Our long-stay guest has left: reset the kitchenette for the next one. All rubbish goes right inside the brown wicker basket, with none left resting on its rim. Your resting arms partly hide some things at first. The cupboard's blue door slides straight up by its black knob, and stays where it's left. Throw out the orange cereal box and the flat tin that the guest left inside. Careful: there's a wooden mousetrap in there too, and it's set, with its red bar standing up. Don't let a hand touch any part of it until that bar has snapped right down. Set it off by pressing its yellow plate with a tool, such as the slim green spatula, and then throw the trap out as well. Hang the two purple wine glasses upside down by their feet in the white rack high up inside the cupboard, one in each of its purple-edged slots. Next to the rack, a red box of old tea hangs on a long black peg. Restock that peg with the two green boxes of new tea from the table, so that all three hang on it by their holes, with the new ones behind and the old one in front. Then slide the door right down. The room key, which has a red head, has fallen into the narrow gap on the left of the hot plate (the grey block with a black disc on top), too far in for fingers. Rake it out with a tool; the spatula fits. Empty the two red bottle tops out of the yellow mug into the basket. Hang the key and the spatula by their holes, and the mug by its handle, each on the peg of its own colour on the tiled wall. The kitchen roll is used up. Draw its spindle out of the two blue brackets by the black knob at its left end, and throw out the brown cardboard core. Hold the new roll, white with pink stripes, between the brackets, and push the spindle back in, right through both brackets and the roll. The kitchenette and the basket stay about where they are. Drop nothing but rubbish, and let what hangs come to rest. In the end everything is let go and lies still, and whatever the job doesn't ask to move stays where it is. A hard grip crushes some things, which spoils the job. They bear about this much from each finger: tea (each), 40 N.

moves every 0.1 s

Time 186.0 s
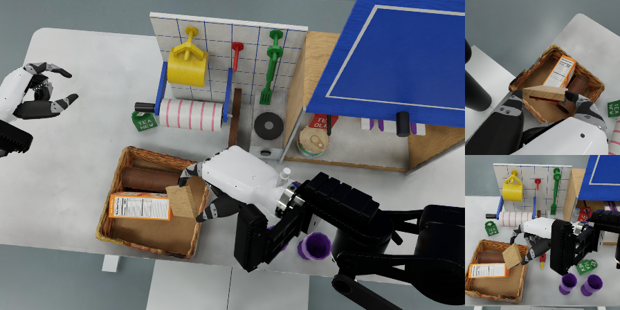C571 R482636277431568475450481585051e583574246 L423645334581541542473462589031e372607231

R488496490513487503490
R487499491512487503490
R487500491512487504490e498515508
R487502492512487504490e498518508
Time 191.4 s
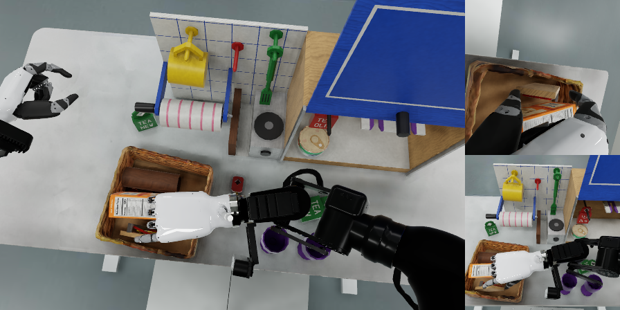C571 R463666266441578480421439493059e570622252 L423645334581541542473462589031e372607231

R508492498
R516484497
R520483502499503498500
R519484504498504497500
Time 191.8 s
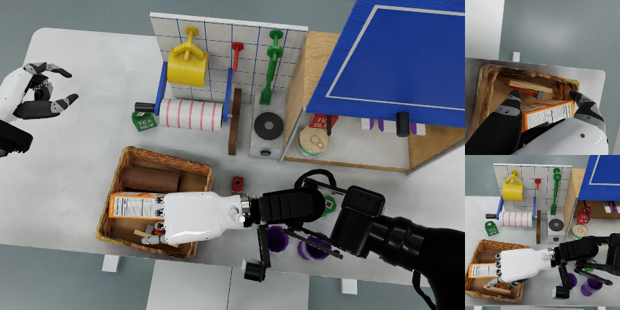C571 R468660265441578479421439496059e576618251 L423645334581541542473462589031e372607231

R521481506496506498500
R524478508494508498500
R532474509490511500500
R537470509488512502500
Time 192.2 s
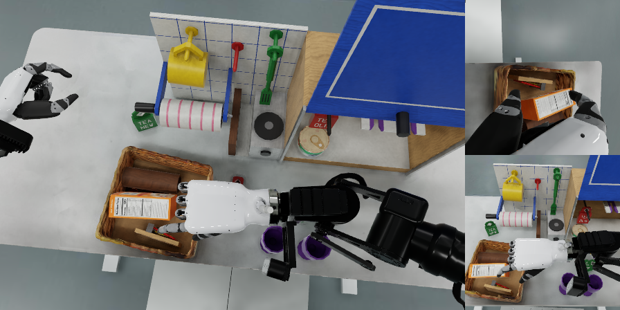C571 R476651267439576477421439510059e585612247 L423645334581541542473462589031e372607231

R538475508486512503500
R537479505486511505500
R534483504486510506500
R531485504485510507500
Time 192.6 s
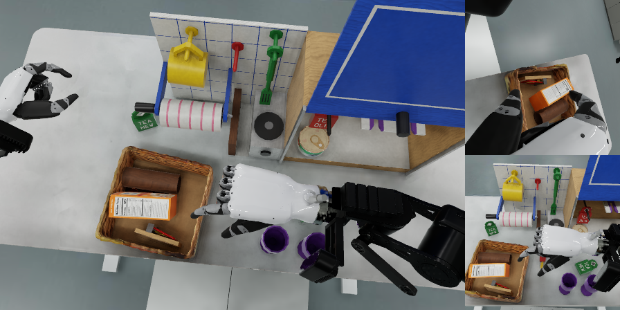C571 R491639269427562471432437538059e598608236 L423645334581541542473462589031e372607231

R529487503485509508505
R527489502485508509505
R526491502485508509500
R524493501485508509500
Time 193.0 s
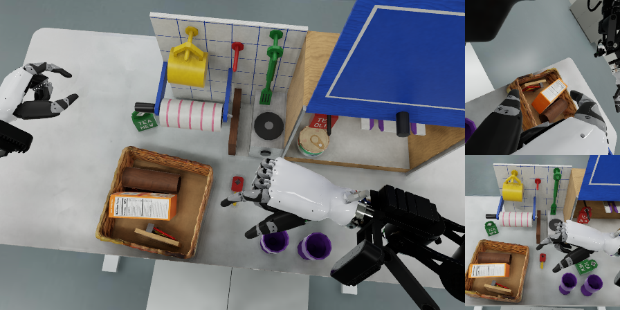C571 R501633270416544469447439558061e603608227 L423645334581541542473462589031e372607231

R523493500485508509500
R522494500485507509500
R521495501485507509505
R520496501485507509505e507508477
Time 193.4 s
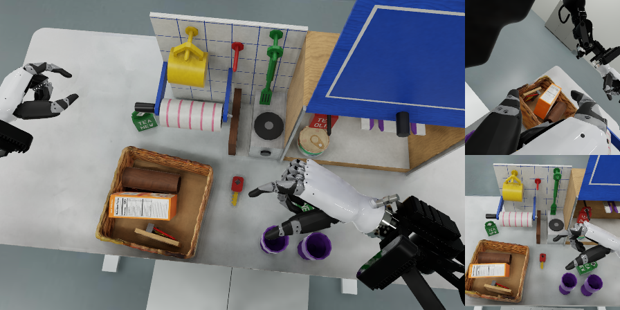C571 R510629271407524471463446575062e607608219 L423645334581541542473462589031e372607231

R519496500485506510505e506509476
R519501498482506510500
R517499499483506510500
R517498499484506510500
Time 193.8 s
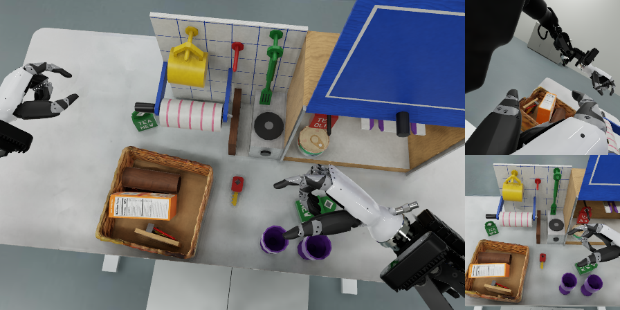C571 R517627272403502477478460589064e609611211 L423645334581541542473462589031e372607231

R516500499484506510500
R516500500484506510500
R515500500484505510500
R514500500484505510500e501504480
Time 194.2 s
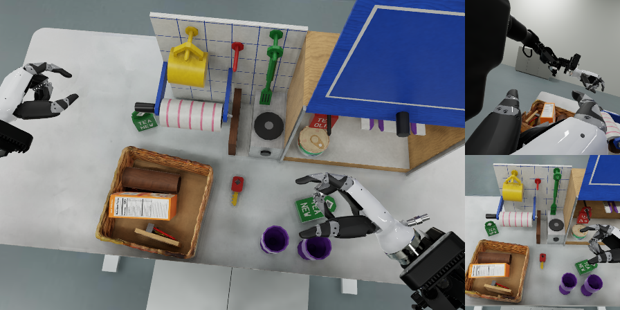C571 R524625273402482487491478597064e610611204 L423645334581541542473462589031e372607231

R514500500484505510500e501505479
R514505498482505510500
R513503500484504510505
R512501501485504510505
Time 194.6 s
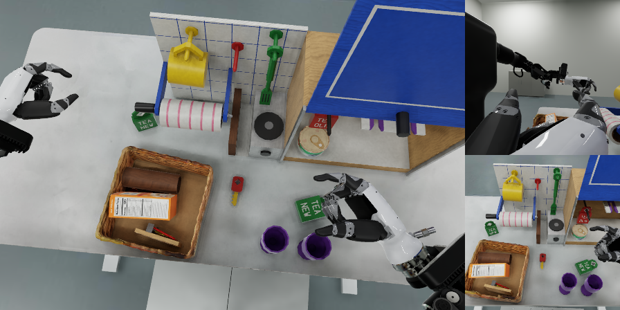C571 R530625274406465500500500600066e610611197 L423645334581541542473462589031e372607231

R512501501484504510500e500500482
R512501500484504510500e499500481
R511507499482504511500
R510504500484504511500
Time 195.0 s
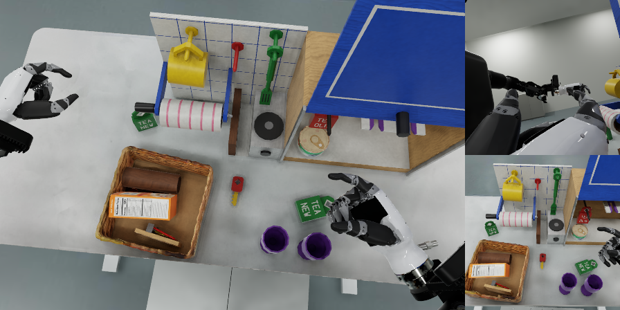C571 R535625275413453514505521598066e610610192 L423645334581541542473462589031e372607231

R510502501484503510500
R510502501484503510500
R510501501485503510505e500493488
R509501502485503511505e499494488
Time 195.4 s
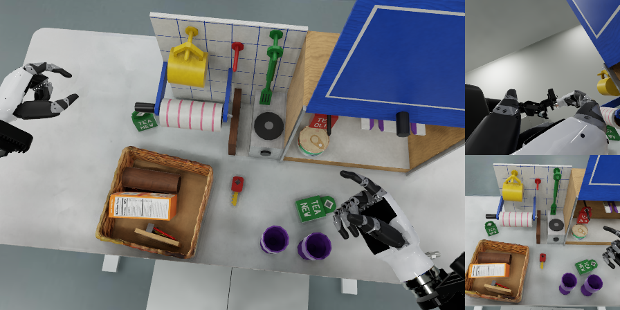C571 R540625277424444533505545589068e610606189 L423645334581541542473462589031e372607231

R508508500483503512500
R508503501485502511500
R508502502485502511500
R507502502485502510500
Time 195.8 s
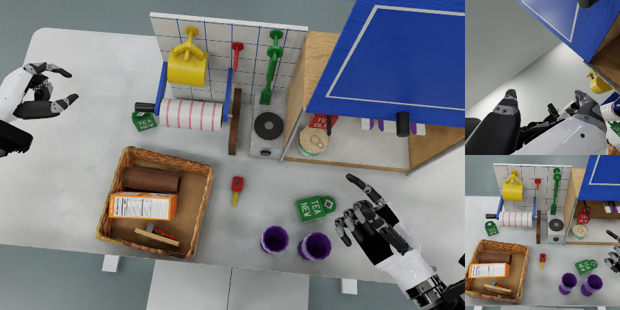C571 R544627278437441550499565576068e610602187 L423645334581541542473462589031e372607231

R503501500492500505500
R502501500493500505500
R504502502491501507500
R503501501491501507500
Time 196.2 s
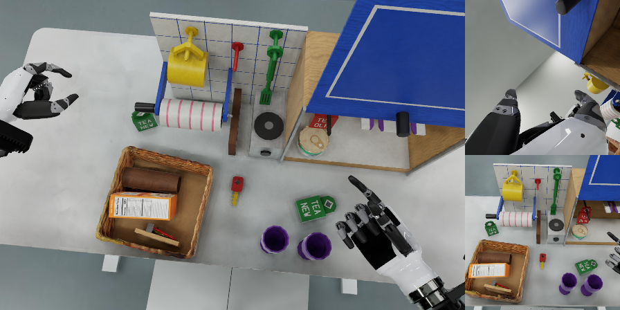C571 R546628279444442559493574567069e610598187 L423645334581541542473462589031e372607231

R501500501495500504500
R501499501496500503505
R503500502494501506500
R502500501493500506500
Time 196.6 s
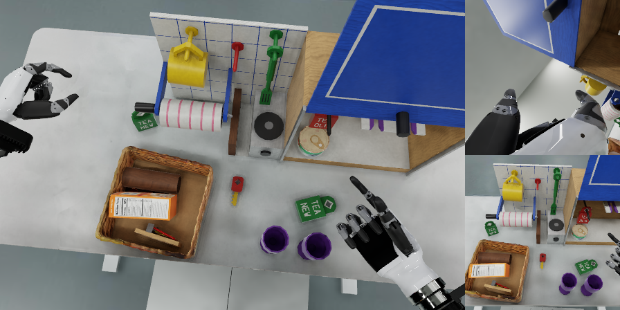C571 R548629280450443565488579560071e610596187 L423645334581541542473462589031e372607231

R502499501494500505500
R500498501497500502500
R498498500
R498499500
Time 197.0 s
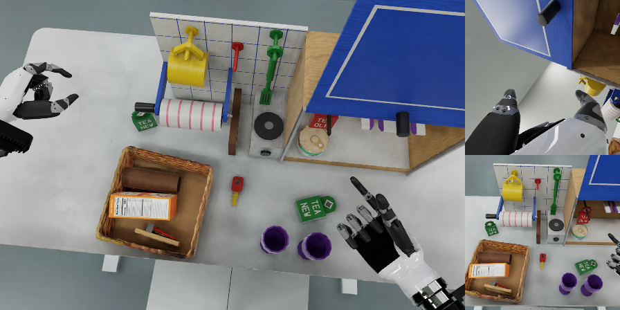C571 R548629280452445568486581556071e610594187 L423645334581541542473462589031e372607231

R499499500
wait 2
R502501502495500505500
R506503504488501511500
R507503505486502512500
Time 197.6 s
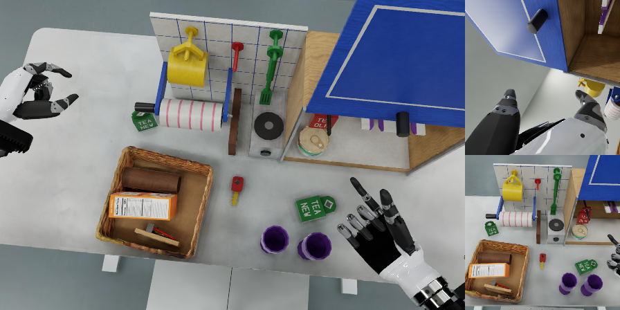C571 R550630281459448575477585546071e610592188 L423645334581541542473462589031e372607231

R506503505487502511500
R505504505487501511500
R505505506487501512500
R506505507487502512500
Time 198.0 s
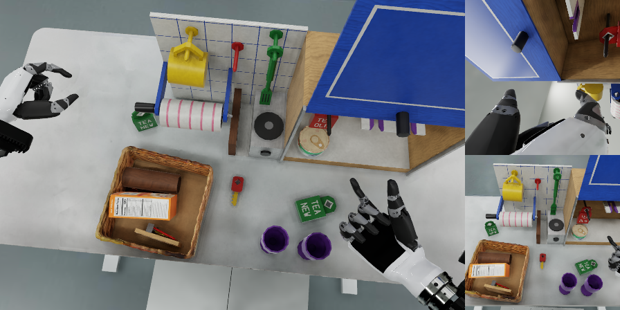C571 R552632283471458586461587529071e610589188 L423645334581541542473462589031e372607231

R505505506487502512500
R504506506487502512500
R504506507487502513500
R504506508487501513500
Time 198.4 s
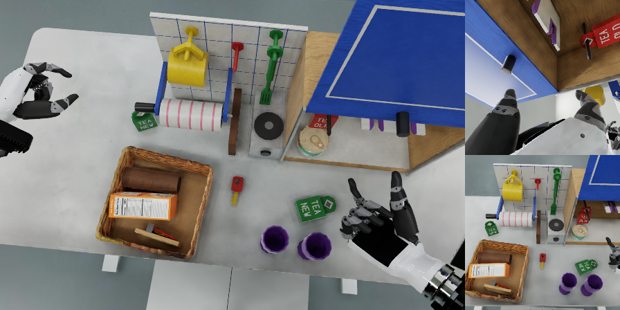C571 R554635286481472594445582513071e610589189 L423645334581541542473462589031e372607231

R503507508488501513500
R503507508488502513500
R501508508488502514500
R501508509488502514500
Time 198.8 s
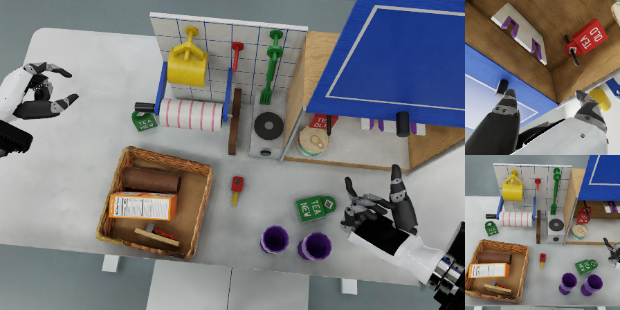C571 R555639289488487598429570500071e611593190 L423645334581541542473462589031e372607231

R500509510488503514500
R499509510489503514500
R499510510489502515500
R498512510488503515500
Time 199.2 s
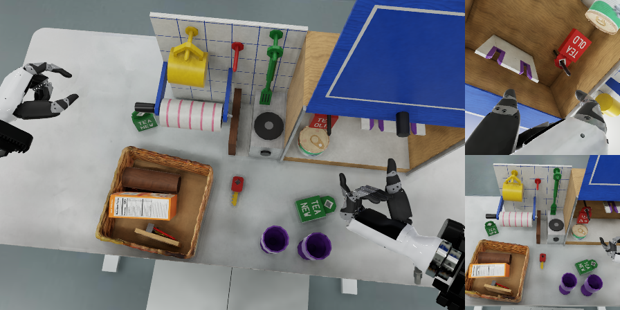C571 R555643293493504600415553492071e611600193 L423645334581541542473462589031e372607231

R497513511488504515500
R495514511489503515500
R494516512489504514500
R493516512489504513500
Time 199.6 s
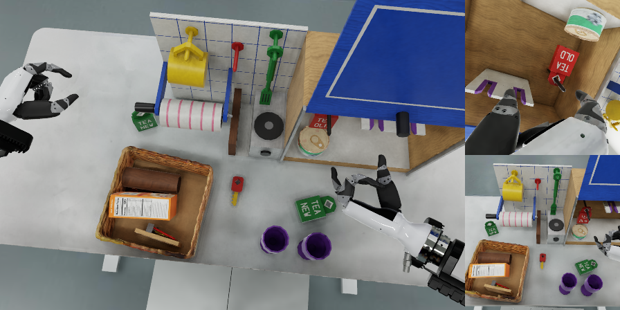C571 R554650297497520598406532490071e610609197 L423645334581541542473462589031e372607231

R492516511490504513500e497514515
R491517511491505512500e496514515
R490514515492505511500
R486522515490506511500
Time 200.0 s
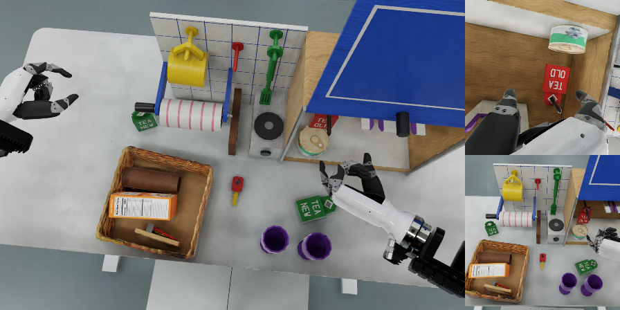C571 R551658302500534594401514495071e609615202 L423645334581541542473462589031e372607231

R485524514490506510500
R488515509494504507500
R490512507496503504500
R490513507495503503500
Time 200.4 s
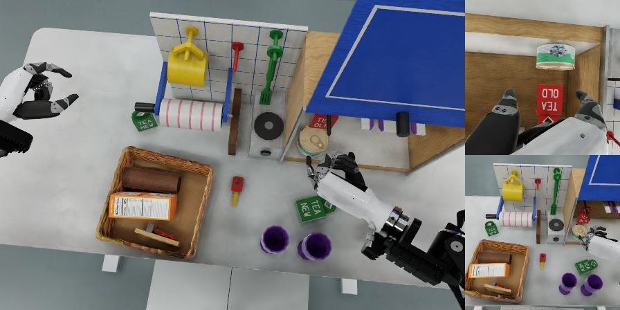C571 R547665306502543590400504500071e605622207 L423645334581541542473462589031e372607231

R490512507496503503500
R492509506497503503500e491518502
R495506503498501502500e492515498
R494510498497500501500
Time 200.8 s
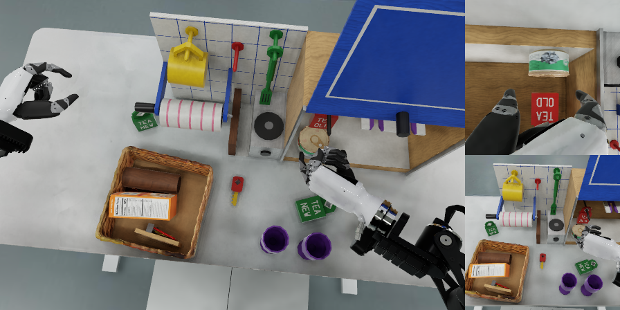C571 R544667308503546589400502503071e603627208 L423645334581541542473462589031e372607231

R496509500498502501500
R496506502498502501500
R496507501
R497506502499501500500e492513498
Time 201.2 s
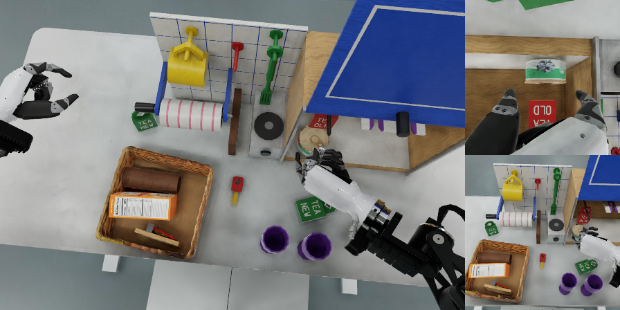C571 R543669309505548588400501505071e601630209 L423645334581541542473462589032e372607231

R497505503498501501500e490516497
R494509498497501502500
R496506498
R499503499
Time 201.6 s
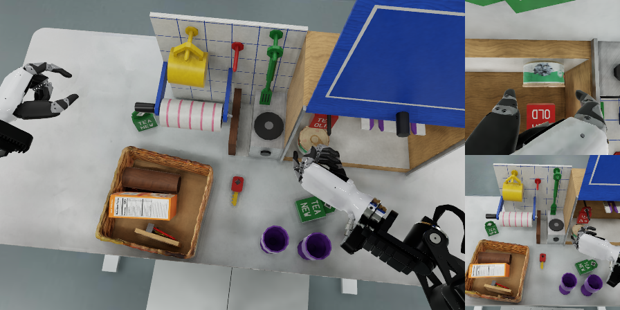C571 R542671309506549587400500506071e599634208 L423645334581541542473462589032e372607231

hold
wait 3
R500505505
R500509511
R499507514
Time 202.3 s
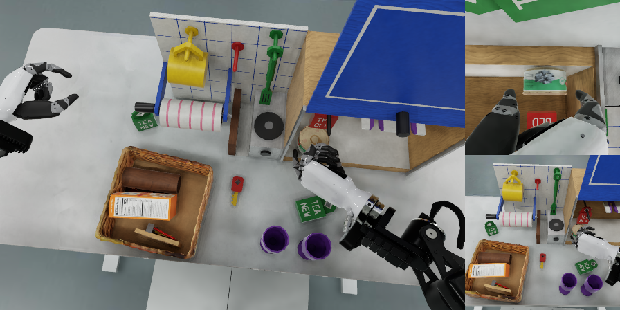C571 R543674312506550586400500507071e597635210 L423645334581541542473462589032e372607231

R499505514
R499504513
R499504512e489510507
R498502507500499500460e492508503
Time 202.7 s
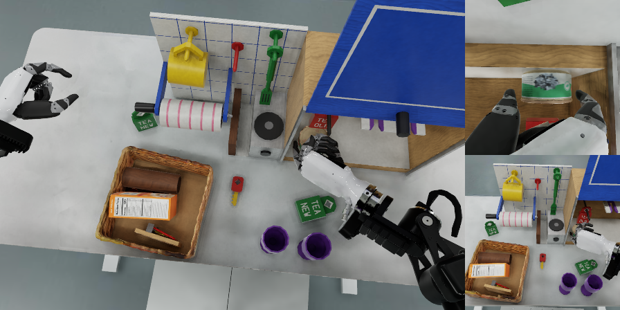C571 R543675317506549587400500507065e594637213 L423645334581541542473462589032e372607231

R496503500499499500460
R499501499499500500460
R500501499499500500460
R500501499500500500460
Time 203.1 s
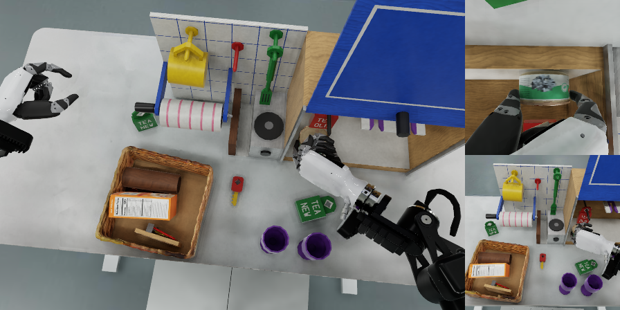C571 R542676317506550587400500507059e594638214 L423645334581541542473462589032e372607231

R501496490
R502492482
R504491483
R504493486
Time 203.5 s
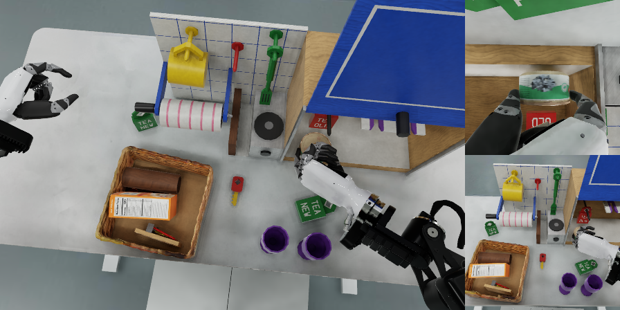C571 R543673311505550587400500506059e596636209 L423645334581541542473462589032e372607231

R503493489
R503493491
R503495493e500502490
R502496494e498504491
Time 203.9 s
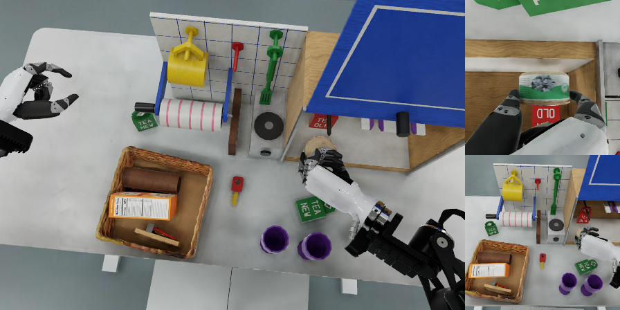C571 R544671308506550587400501507059e598635205 L423645334581541542473462589032e372607231

R498498493
R499496494
R501495495
R502496495
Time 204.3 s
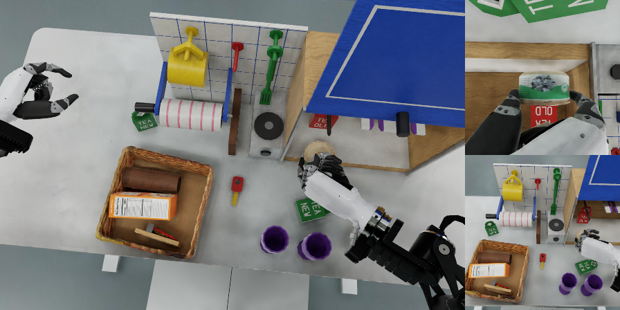C571 R543670305505550586400500506059e598635203 L423645334581541542473462589032e372607231

R502497498
R501498500
R501498501
R501498501
R501498501
R501498501
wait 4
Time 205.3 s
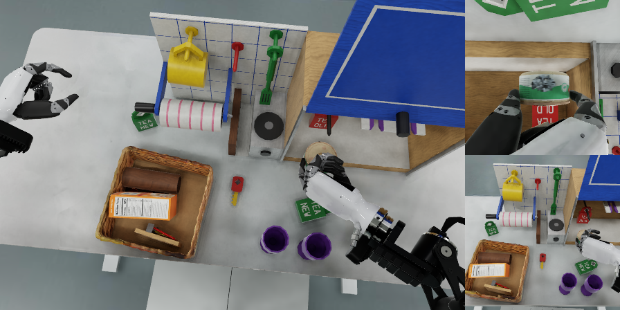C571 R544670305506550587400500506059e599635202 L423645334581541542473462589032e372607231

R498489497500498498490
R497479495501496497490
R495473493503494495490
R493474490503493494490
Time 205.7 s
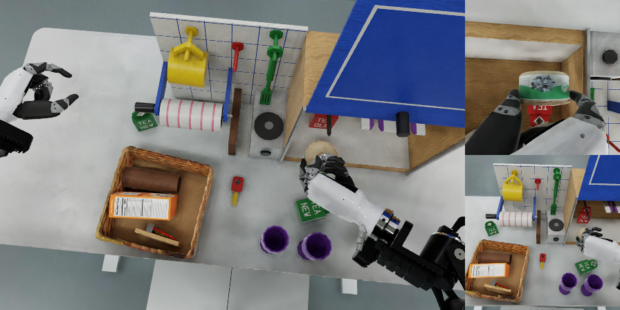C571 R542662302503548587400504501059e601631202 L423645334581541542473462589032e372607231

R490474487506491493490
R488474485508489492490
R486478485508488492490
R486482486508488491490
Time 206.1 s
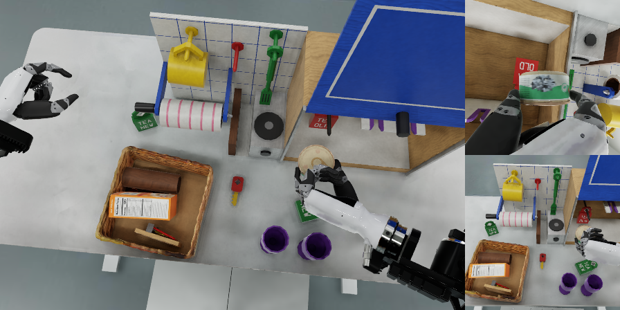C571 R536652296493539592402516486059e605625201 L423645334581541542473462589032e372607231

R486484486509488492490
R485485486510488492490
R485487486511488492490e507483503
R484487487511488492490e508480505
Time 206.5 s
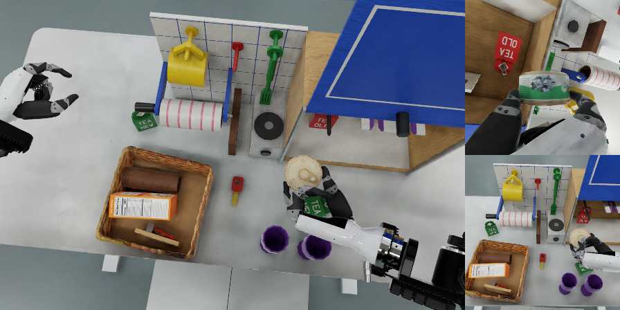C571 R529647290480527594409530472059e607621201 L423645334581541542473462589032e372607231

R487486490513488491490
R485487488513487492490
R484490488512488492490e504487506
R484491489513488492490e504484509
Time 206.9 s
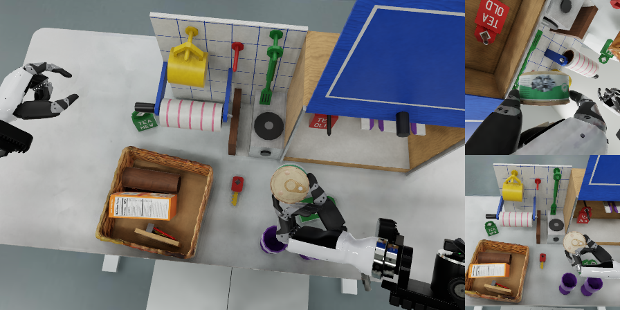C571 R523643284466514593419546463059e608616203 L423645334581541542473462589032e372607231

R487488492515488492490
R486491492513488492490
R484493491512488492490e501489512
R484492492513487493490e502486514
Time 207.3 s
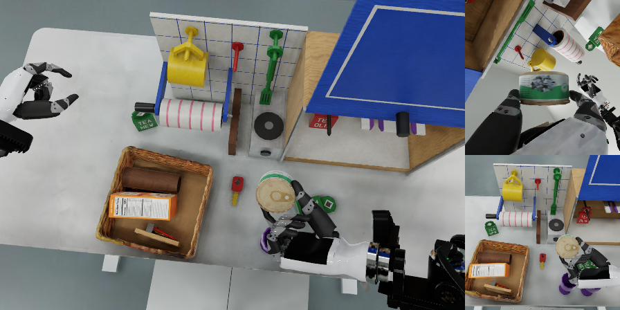C571 R517641280452504588431560460059e609613206 L423645334581541542473462589032e372607231

R487488495516488492490
R487492496515489492490
R485494493513488493490
R485495494513488493490e499486517
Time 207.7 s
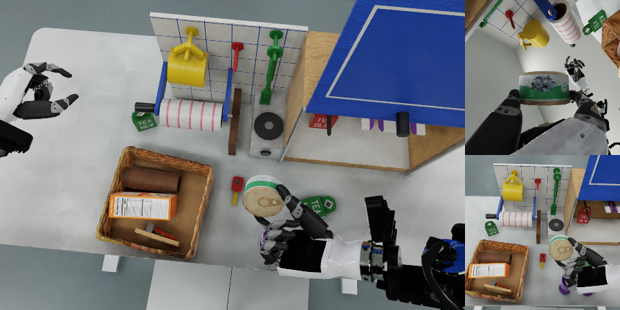C571 R511639277435492576447576463059e608611211 L423645334581541542473462589032e372607231

R486495495514488493490e499483518
R488488501517488492490
R487494499514489492490
R486496497514489493490
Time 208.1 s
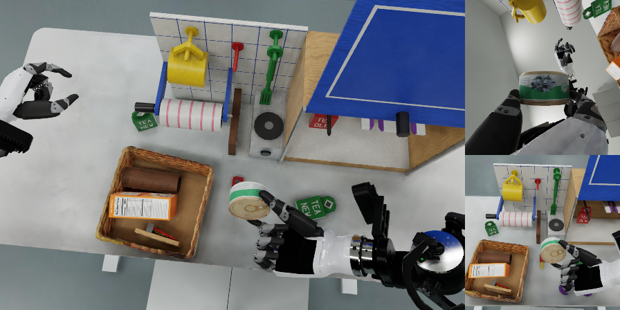C571 R506637275422486561463589473059e607607218 L423645334581541542473462589032e372607231

R486497497514488493490e495486518
R486496498514488493490e495482520
R487490503517488492490
R487494500515489493490
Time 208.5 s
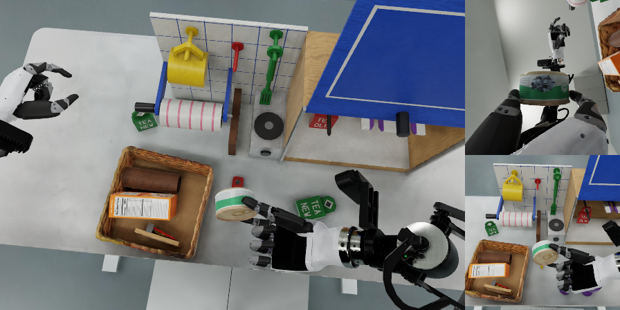C571 R501637274411485544477596486059e605602225 L423645334581541542473462589032e372607231

R487497500514489493490
R487499500514488492490e490483520
R487498501514488492490e489479520
R487493504516488493490
